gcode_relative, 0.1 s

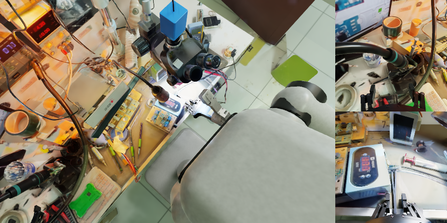R 228 -206 14, 83 4 -55, 4 -100 0, 24. L 359 439 209, 74 -30 -60, -36 -93 2, 70. Camera 141 53 824, 17 -20 -96, -76 -65 0

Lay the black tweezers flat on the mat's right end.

T1 G91 G1 X0.0 Y0.0 Z0.0 A0.0 B0.0 C0.0 S16.7
